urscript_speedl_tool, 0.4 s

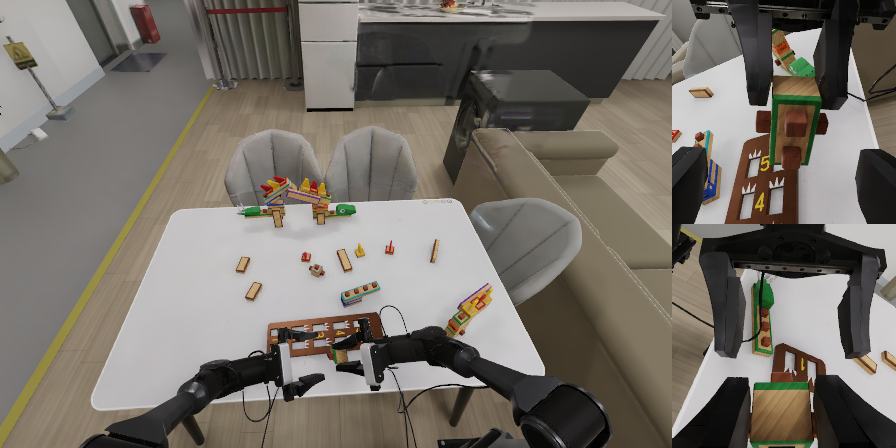R 11 729 266, -92 40 4, -18 -50 85, 31. L -48 741 271, 90 31 32, 15 47 -87, 80. Camera 907, 0 72 69, 100 0 0

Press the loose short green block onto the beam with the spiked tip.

speedl(in_tool([-0.001, 0.000, 0.000, 0.01, -0.01, 0.02]), a=5) # right
rq_move(255) # right
speedl(in_tool([0.000, 0.000, 0.000, 0.00, 0.00, 0.00]), a=5) # left
rq_move(0) # left
